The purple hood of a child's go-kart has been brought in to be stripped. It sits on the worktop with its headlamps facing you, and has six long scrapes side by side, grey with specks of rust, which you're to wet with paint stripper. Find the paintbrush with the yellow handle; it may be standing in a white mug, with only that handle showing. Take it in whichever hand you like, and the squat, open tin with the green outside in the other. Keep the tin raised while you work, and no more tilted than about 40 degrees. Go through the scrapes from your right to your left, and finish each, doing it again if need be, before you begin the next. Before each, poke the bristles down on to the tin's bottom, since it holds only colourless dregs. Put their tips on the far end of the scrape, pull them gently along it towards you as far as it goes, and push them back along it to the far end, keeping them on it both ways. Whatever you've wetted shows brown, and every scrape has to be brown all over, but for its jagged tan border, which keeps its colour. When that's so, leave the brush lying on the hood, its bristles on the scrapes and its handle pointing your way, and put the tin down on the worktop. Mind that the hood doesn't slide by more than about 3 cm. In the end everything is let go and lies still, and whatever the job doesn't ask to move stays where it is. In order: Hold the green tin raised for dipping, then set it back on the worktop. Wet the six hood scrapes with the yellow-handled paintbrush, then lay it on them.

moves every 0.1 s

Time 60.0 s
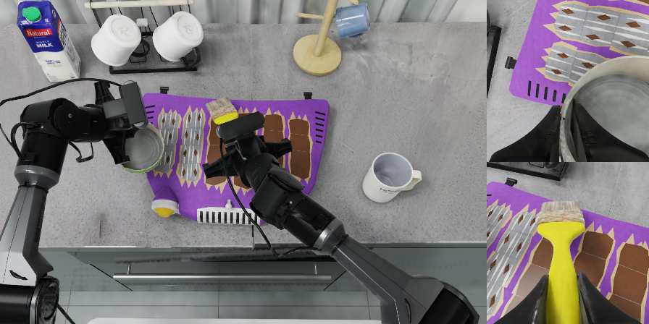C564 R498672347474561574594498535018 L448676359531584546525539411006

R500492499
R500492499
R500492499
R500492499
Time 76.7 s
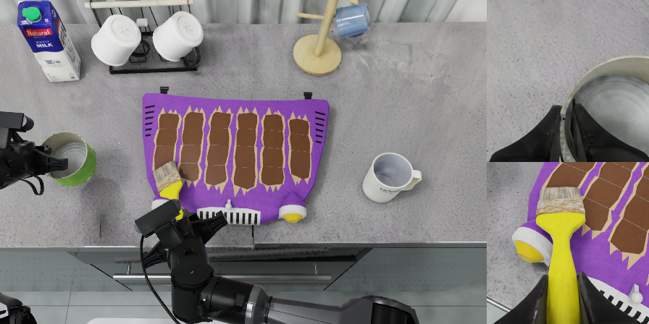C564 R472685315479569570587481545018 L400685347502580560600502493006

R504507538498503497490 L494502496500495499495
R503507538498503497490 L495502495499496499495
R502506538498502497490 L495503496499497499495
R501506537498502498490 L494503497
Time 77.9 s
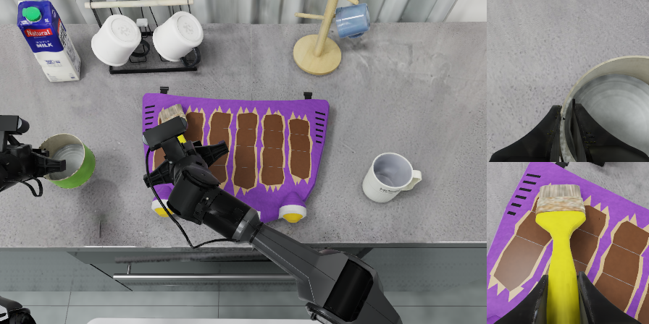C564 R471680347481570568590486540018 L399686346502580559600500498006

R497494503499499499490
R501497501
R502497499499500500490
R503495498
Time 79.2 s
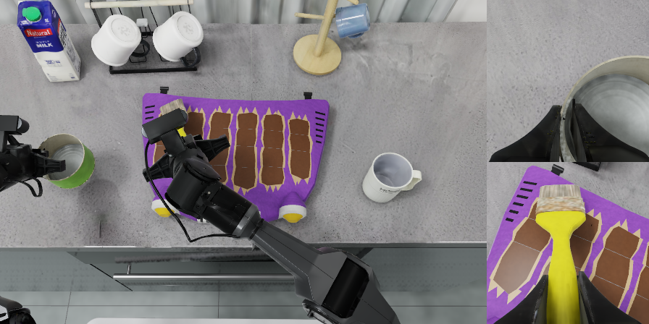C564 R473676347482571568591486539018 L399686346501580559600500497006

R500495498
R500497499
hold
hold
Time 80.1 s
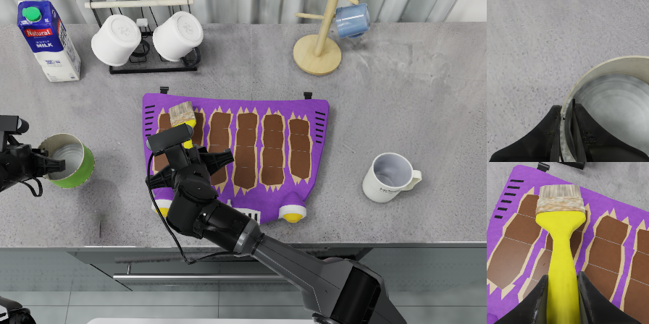C564 R475679343488565575595484528018 L399686346500580560600501498006

R514528480518518504490 L502529500
R517529481520518504490 L503537500
R514533486517514503490 L504540500499501499495
R513536492514510501490 L504540500498501499495
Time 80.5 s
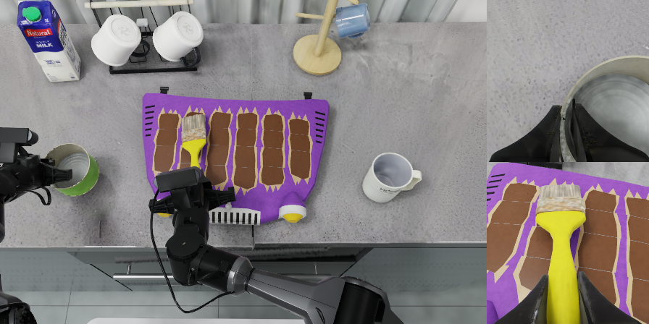C564 R477689335495551586599488512018 L398697346500581559600502498006

R514535497510507498490 L504532499
R514534500508506496490 L505525499
R513527501505506494490 L506519499
R513523502503506493490 L507516499
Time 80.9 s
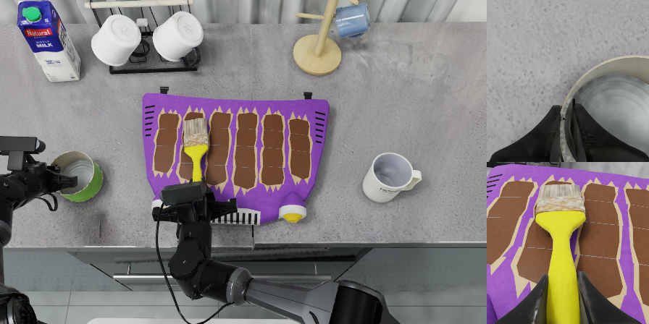C564 R478693334495545589599491510018 L398705346500581559600502498006

R513521502501505492528 L507511498
R514521502501505492528 L508507498
R514520502501505492522 L507505498
R514514503502506493500 L508504498
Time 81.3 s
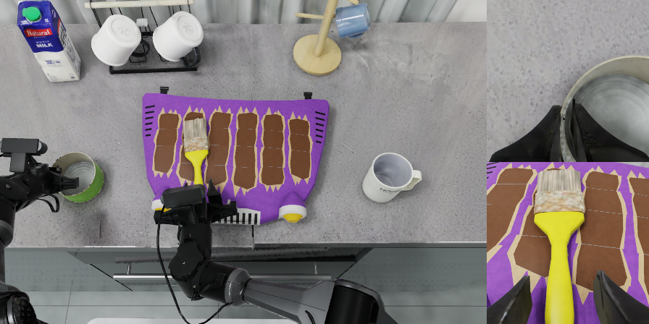C564 R478697334496547588599489510045 L398706346499581559600502498006

R513508503503506494500 L507504498
R510502503503504496500 L507505498
R507498502503503497500 L506504498
R506494501502502499500 L505503498499501499535
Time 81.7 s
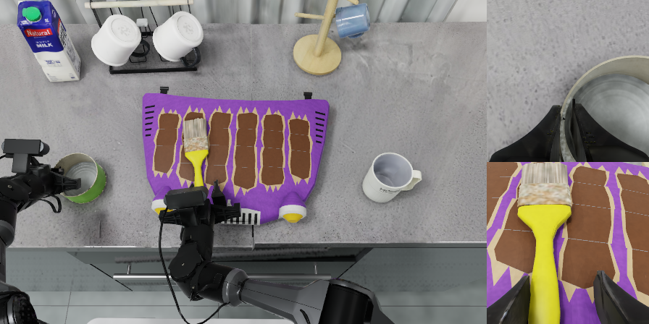C564 R481699334502545589599485506045 L399707346500581559600501497011

R506490501502503500500 L503501499499501499535
R504483497 L503499498499501500525
R502475495500501501500 L504498496499502500506
R497464489498497503500 L503491496
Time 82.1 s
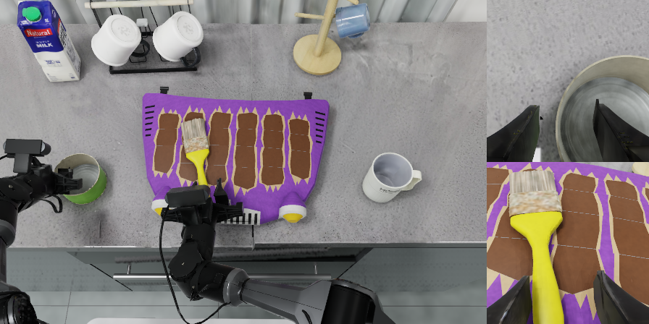C564 R483695334504544590599484504045 L400707345501581558600500497040

R492456484497494505500 L502485495
R491463485497494505500 L500484496
R490461482497492506508 L498475496501500500500
R489457478496490507508 L498468495
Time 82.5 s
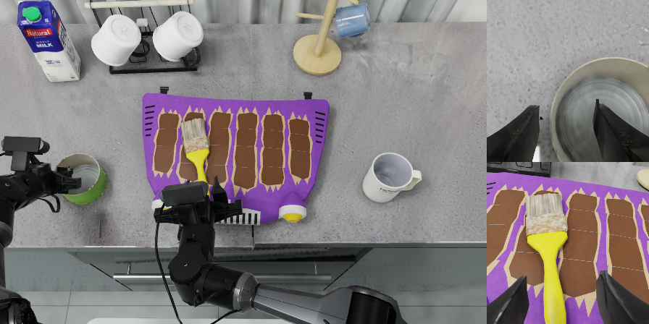C564 R481684330497547588599488509051 L401702344503581558600500495040

R490466482497492506512 L497462494501499500516
R491478489498494505509 L495464493501498501516
R493491495499496503500 L494470493500498501508
R493496497499497502500 L494478495
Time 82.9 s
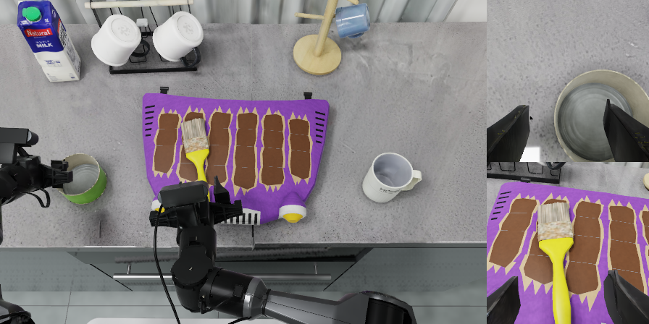C564 R480678327493548588599492512061 L401692343503581558600500496055

R493495497500497502508 L495482495500498501515
R493495497500497502508 L495483496501498502515
R493496498500497501505 L495484496501498502508
R494496498500497501500 L494484497
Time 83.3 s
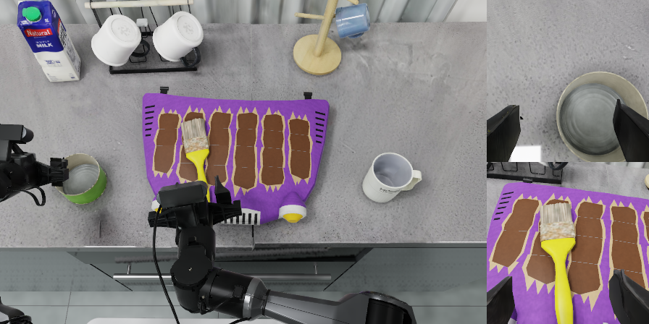C564 R479677327492548587599492513069 L400688342502581558600500496069

R496497499 L495486497
R497499499 L494486497
L494486497
L494488497
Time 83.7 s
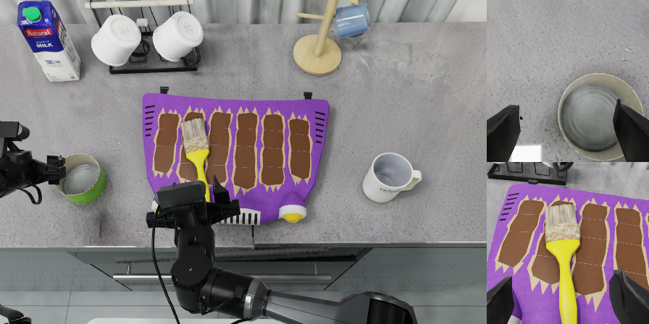C564 R478676326490548587599493515069 L400685342502581558600500496070

L495491498
L495493498
L495494499
L495495499
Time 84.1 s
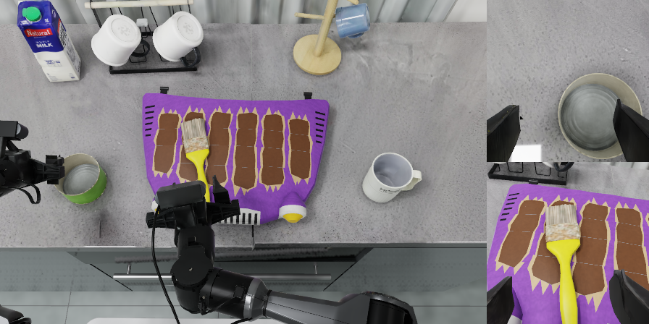C564 R478676326490548587599493515069 L400684342502581558600500496070

L495495499
L496495499
L497497499
L498499500
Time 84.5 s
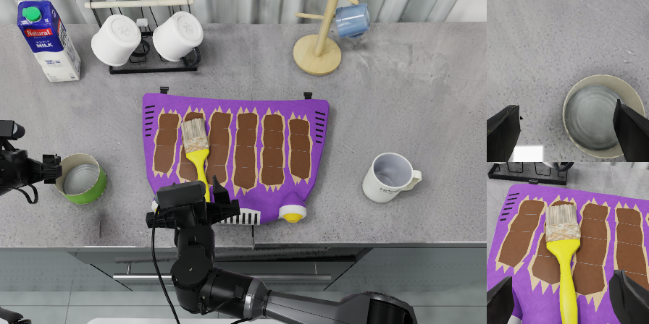C564 R478676326490548587599493515069 L399683342501581559600501497070

hold
hold
hold
hold
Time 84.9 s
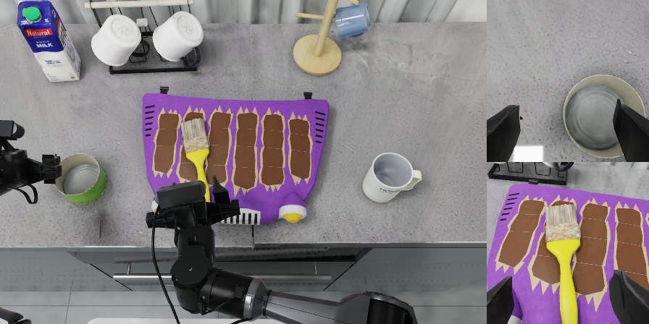C564 R478676326490548587599493515069 L399683342501581559600501498070

hold
hold
hold
hold
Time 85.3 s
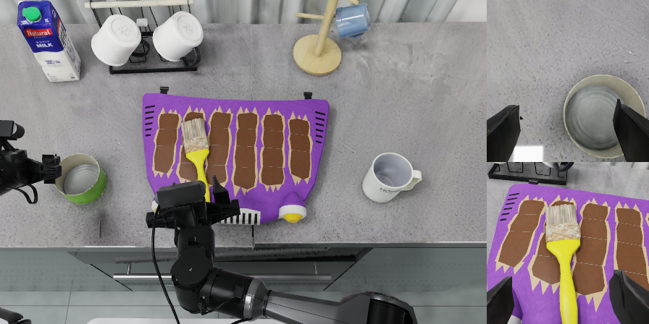C564 R478676326490548587599493515069 L399683342500581559600501498070

hold
hold
hold
hold
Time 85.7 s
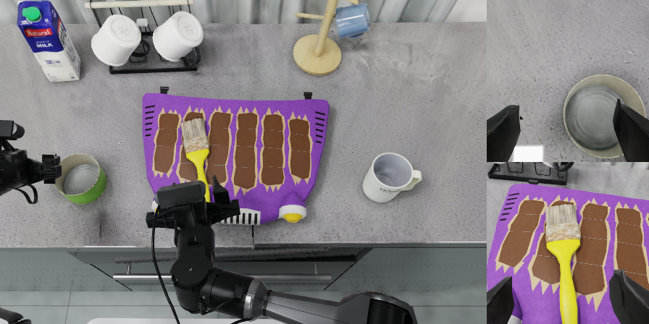C564 R478676326490548587599493515069 L399683342500581559600501498070

done
